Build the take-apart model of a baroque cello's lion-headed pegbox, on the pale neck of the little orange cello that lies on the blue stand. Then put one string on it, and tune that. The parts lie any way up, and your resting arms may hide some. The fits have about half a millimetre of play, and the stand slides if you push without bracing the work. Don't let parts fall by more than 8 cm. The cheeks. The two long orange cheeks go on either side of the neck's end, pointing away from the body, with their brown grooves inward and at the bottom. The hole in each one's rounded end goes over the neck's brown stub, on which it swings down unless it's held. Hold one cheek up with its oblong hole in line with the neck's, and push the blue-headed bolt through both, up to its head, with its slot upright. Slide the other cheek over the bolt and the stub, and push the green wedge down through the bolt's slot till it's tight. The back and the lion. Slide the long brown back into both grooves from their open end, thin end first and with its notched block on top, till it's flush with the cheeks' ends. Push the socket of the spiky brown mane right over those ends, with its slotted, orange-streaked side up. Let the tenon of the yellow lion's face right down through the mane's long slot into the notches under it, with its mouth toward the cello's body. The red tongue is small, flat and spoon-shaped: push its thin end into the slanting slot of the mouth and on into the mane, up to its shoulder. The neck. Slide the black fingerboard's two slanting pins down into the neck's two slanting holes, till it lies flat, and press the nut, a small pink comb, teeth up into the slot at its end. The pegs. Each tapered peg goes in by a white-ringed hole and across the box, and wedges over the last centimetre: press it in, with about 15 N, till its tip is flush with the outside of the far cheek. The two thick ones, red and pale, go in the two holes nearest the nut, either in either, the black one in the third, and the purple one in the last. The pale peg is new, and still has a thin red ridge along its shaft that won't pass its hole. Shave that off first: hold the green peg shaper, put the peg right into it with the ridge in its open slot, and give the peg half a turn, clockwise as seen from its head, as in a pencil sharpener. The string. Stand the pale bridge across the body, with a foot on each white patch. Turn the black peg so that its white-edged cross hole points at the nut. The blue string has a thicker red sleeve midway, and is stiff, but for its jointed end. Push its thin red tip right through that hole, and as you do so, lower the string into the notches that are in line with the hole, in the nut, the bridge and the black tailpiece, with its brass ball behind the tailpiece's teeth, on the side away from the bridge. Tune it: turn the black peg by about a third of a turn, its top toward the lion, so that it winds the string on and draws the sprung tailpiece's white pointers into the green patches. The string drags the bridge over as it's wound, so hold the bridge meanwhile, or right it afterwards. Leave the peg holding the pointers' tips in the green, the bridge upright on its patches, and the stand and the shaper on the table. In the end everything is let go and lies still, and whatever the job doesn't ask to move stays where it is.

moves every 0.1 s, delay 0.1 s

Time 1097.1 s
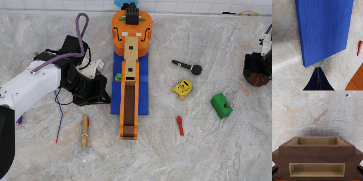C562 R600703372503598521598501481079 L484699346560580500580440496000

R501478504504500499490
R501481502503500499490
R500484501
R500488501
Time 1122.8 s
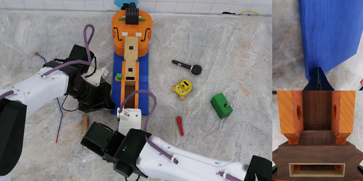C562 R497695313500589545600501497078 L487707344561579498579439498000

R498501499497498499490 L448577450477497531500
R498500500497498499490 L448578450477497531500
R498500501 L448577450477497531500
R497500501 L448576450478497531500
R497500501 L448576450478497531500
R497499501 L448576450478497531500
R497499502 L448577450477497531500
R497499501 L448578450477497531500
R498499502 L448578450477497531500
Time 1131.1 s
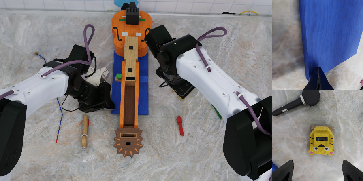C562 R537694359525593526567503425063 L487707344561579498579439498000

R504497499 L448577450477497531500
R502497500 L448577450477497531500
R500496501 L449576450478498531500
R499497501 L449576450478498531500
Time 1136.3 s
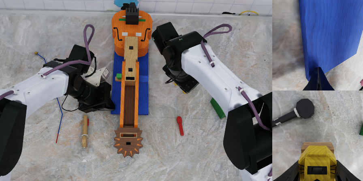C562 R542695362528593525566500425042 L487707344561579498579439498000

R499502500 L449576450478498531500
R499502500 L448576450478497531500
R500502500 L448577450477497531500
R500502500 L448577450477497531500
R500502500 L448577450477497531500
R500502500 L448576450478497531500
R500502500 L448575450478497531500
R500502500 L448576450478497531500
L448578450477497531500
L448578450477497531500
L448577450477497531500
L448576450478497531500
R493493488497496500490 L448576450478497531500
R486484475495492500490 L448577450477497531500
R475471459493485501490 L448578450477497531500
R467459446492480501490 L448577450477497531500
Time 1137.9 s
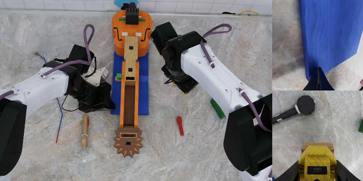C562 R538692359525594524569500427042 L487707344561579498579439498000

R462456439492476501490 L448576450478497531500
R463461437491475500490 L448576450478497531500
R463471435490473500490 L448576450478497531500
R463478436489472499490 L448577450477497531500
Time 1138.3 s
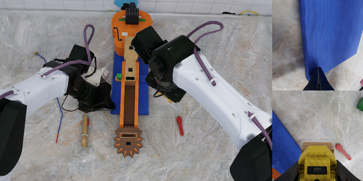C562 R523676342515595528584503446042 L487707344561579498579439498000

R460484436490470499490 L448578450477497531500
R457487436491469500490 L448578450477497531500
R458493441492469501490 L448576450478497531500
R460498446493471501490 L448576450478497531500
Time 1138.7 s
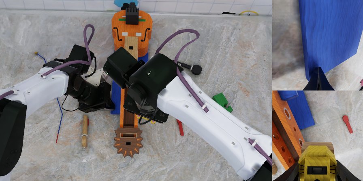C562 R507670323504597524596502473042 L487707344561579498579439498000

R469505457494476500490 L448577450477497531500
R477511465495480499490 L448578449477497531500
R487514479496486499490 L448577450477497531500
R491514489498491500490 L449576450478498531500
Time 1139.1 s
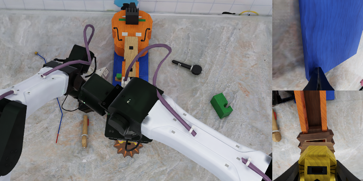C562 R498672311501598519600501492042 L487707344561579498579439498000

R493513500500494502490 L448577450477497531500
R494515505501496502490 L448576450478497531500
R496516504501497502490 L448576450478497531500
R498517503500497501490 L448576450478497531500
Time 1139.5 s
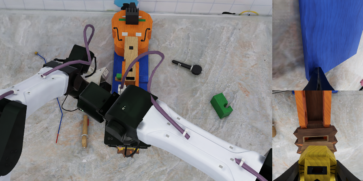C562 R498677311501598518600500494042 L487707344561579498579439498000

R498512502500497501490 L448578450477497531500
R497505502501497502490 L448578450477497531500
R496501502501497502490 L448578449477497531500
R497501501501497502490 L448576450478497531500
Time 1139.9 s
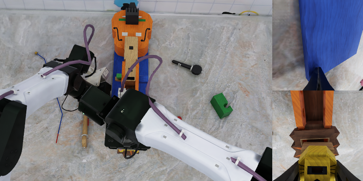C562 R498680311501598518600500495042 L487707344561579498579439498000

R497501501501497501490 L448576450478497531500
R498501501501497501490 L448577450477497531500
R498500501500497501490 L448578450477497531500
L448577450477497531500
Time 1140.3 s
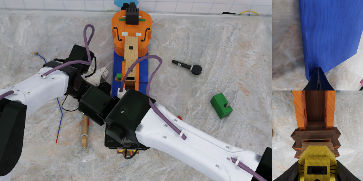C562 R498680311500598518600500497042 L487707344561579498579439498000

L448576450478497531500
L448576450478497531500
L448577450477497531500
L448578449477497531500
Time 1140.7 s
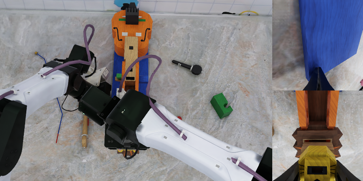C562 R497680311500598518600501498042 L487707344561579498579439498000

L448577449477497531500
R500502500501499500490 L449576450478497531500
R500504500 L448577450477497531500
R500504500 L448577450477497531500
R499502501 L448577450477497531500
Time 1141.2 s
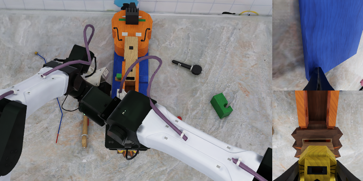C562 R498681310500598518600501499042 L487707344561579498579439498000

L449576450478497531500
L448576450478497531500
L448576450478497531500
L448578450477497531500
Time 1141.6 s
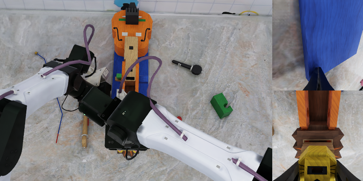C562 R497681311499598519600501499042 L487707344561579498579439498000

L448578450477497531500
L448577450477497531500
L448576450478497531500
R501501502 L448576450478497531500
R502502504 L448577450477497531500
R501503504 L448578450477497531500
R501504503 L448577450477497531500
R502505503 L448576450478497531500
R502506503 L448576450478497531500
R502504503 L448576450478497531500
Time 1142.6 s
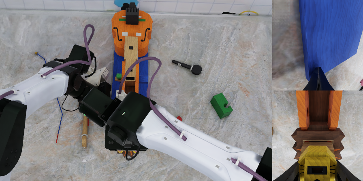C562 R498682310499598518600501500042 L487707344561579498579439498000

R501502504 L448577450477497531500
R502501503 L448578450477497531500
R502501503 L448578449477497531500
R502501503 L448576450478497531500
R502500503 L448576450478497531500
R502500503 L448577450477497531500
R501500502 L448578449477497531500
R501500502 L448578449477497531500
R501500502 L448577450477497531500
R501500502 L448577450477497531500
L448577450477497531500
L449576450478498531500
L449576450478498531500
R499503500 L448575450478497531500
R497505499 L448576450478497531500
R499509500 L448576450478497531500
R500513502 L448578450477497531500
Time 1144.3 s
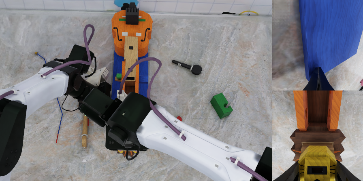C562 R498684311499598519600501499042 L487707344561579498579439498000

R500514502 L448578450477497531500
R500511502500500499490 L448577450477497531500
R500508501 L448576450478497531500
R501506500 L448576450478497531500
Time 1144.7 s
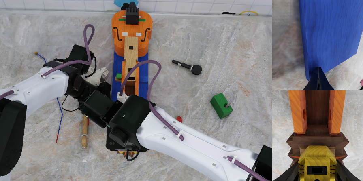C562 R498686311499598519600501499042 L487707344561579498579439498000

R503511498497500497490 L448577450477497531500
R506516496496500495490 L448577450477497531500
R505515496496500495490 L448577450477497531500
R504515497497500496490 L448576450478497531500
R500507498499500498490 L448576450478497531500
R497500499501499500490 L448576450478497531500
R497501499 L448578450477497531500
R497501499 L448578449477497531500
R498501499 L448577450477497531500
R498501499 L448576450478497531500
R498501498 L448577450477497531500
R498501498 L448577449477497531500
R498501499 L448577449477497531500
R498501499 L448576450478497531500
R498501499 L448577450477497531500
L448578449477497531500
L448578449477497531500
L449576450478498531500
L467556466484498519500
L486534483491499508500
L495517493496499502500
L504500501501500496500
R500501501500500500514 L502500502501500497500
R500501501500500500509 L500501501
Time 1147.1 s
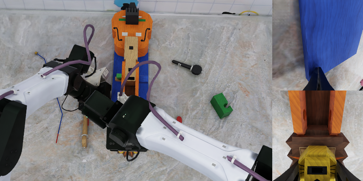C562 R498686311499598519600501499043 L487707344561579498579439498000

R500501501500500500508
R499501499
R503491492496500499500 L495492498499500500500
R508480486495500497500 L491483495498500501500
